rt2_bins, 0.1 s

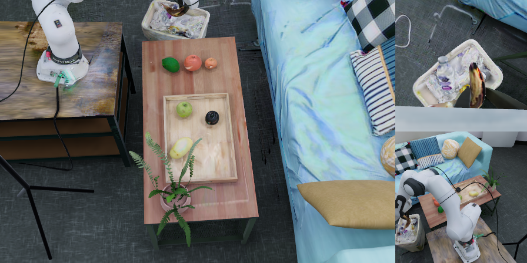R 477 407 26, 0 0 -100, 54 -84 -1, 32. Camera 529 -1137 1685, 1 46 -89, 100 -1 0

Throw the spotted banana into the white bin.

0 128 128 128 128 128 128 27
